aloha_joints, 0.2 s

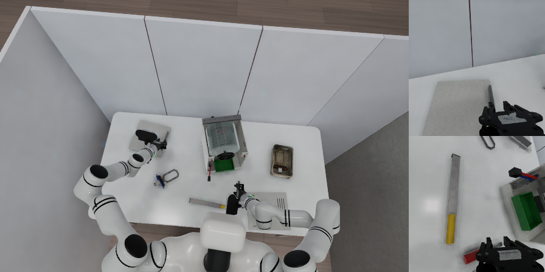R joints 40 88 -163 -113 10 62 13, 309 -114 61, 47 20 -86, 88 -3 47, 29. L joints -56 -70 -2 -71 -5 12 68, 513 286 93, 63 -11 -77, -17 -99 0, 26. Camera 34 44 1269, 41 2 -91, 9 -100 2
[-0.969, -1.229, -0.043, -1.235, -0.081, 0.218, 1.184, 0.41, 0.695, 1.536, -2.853, -1.965, 0.168, 1.084, 0.222, 0.48]

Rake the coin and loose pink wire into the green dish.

[-0.969, -1.229, -0.043, -1.235, -0.081, 0.218, 1.184, 0.41, 0.851, 1.485, -2.762, -1.949, 0.661, 1.011, 0.139, 0.56]
